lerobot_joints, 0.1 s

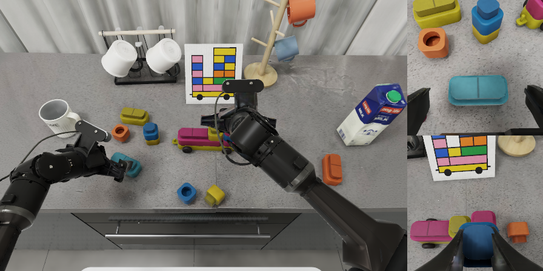R joints 43 95 -98 -33 66 53, 372 -74 207, 71 0 -70, -2 -100 -3, 25. L joints 0 71 -52 -30 41 45, 319 236 97, 57 -28 -77, -44 -90 0, 90. Camera -3 5 697, 55 -1 -84, 0 -100 1
{"right_j1.pos": 43.3, "right_j2.pos": 94.6, "right_j3.pos": -97.6, "right_j4.pos": -33.4, "right_j5.pos": 65.8, "right_j6.pos": 53.4, "right_grip.pos": 26, "left_j1.pos": -0.3, "left_j2.pos": 71.3, "left_j3.pos": -51.8, "left_j4.pos": -29.7, "left_j5.pos": 41.5, "left_j6.pos": 44.6, "left_grip.pos": 91}

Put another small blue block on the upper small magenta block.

{"right_j1.pos": 42.4, "right_j2.pos": 96.0, "right_j3.pos": -95.2, "right_j4.pos": -34.8, "right_j5.pos": 63.8, "right_j6.pos": 54.3, "right_grip.pos": 0, "left_j1.pos": -0.3, "left_j2.pos": 71.3, "left_j3.pos": -51.8, "left_j4.pos": -29.7, "left_j5.pos": 41.5, "left_j6.pos": 44.6, "left_grip.pos": 92}
